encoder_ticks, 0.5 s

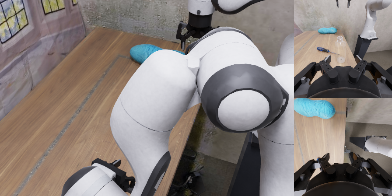R joints 1 -41 0 -154 -1 112 44, 325 -249 314, -1 -1 -100, -100 -3 1, 85. L joints -10 20 28 -135 -60 94 114, 403 179 137, -16 -89 -42, -98 17 1, 85. Camera 171 668 926, 26 -69 -68, -94 -35 0
2055,1579,2049,301,2037,3318,2550,85,1934,2274,2367,516,1362,3114,3346,85

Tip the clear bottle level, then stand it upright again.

2055,1579,2049,301,2037,3318,2550,85,1942,2289,2362,524,1354,3105,3355,85
